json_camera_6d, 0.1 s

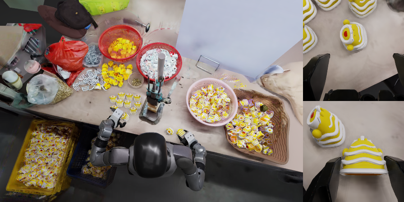R 194 208 1082, -48 -43 76, 80 -58 17, 47. L -192 117 1060, 34 -8 94, 78 57 -24, 70. Camera 1113, 1 -35 -94
{"right": {"position": [0.194, 0.208, 1.082], "rotation": [-0.369, -0.692, -0.620, 0.795, -0.580, 0.174], "gripper": 0.047}, "left": {"position": [-0.192, 0.117, 1.060], "rotation": [0.517, -0.815, -0.260, 0.785, 0.573, -0.236], "gripper": 0.070}}

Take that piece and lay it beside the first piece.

{"right": {"position": [0.198, 0.212, 1.084], "rotation": [-0.375, -0.706, -0.601, 0.802, -0.572, 0.172], "gripper": 0.004}, "left": {"position": [-0.197, 0.115, 1.060], "rotation": [0.517, -0.816, -0.258, 0.792, 0.570, -0.217], "gripper": 0.069}}
